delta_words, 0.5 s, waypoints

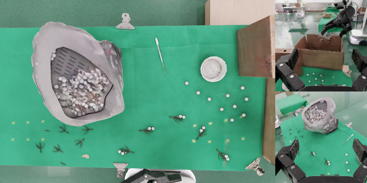R 300 479 -245, -86 30 42, 48 17 86, 99. L 71 402 -254, 98 12 16, 16 4 -99, 99. Camera 889, -6 99 -10, 100 6 0

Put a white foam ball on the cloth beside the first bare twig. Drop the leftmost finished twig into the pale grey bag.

R right 164 down 60 near 40 tipnear 22 cw 15 tipright 22
